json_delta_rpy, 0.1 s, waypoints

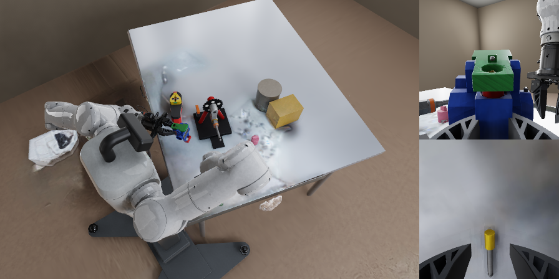R 276 -69 55, 9 20 -98, -92 40 0, 34. L 264 187 135, 52 -85 13, -85 -53 -4, 25. Camera -6 -449 1199, 30 41 -86, 81 -59 0

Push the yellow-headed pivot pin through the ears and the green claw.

{"right": {"position": {"x": -0.6, "y": 1.3, "z": -9.1}, "rotation": {"roll": 0.0, "pitch": 0.1, "yaw": 0.1}, "grip": 0.36}, "left": {"position": {"x": -0.5, "y": -0.6, "z": -0.2}, "rotation": {"roll": -0.1, "pitch": -0.2, "yaw": 0.1}, "grip": 0.00}}
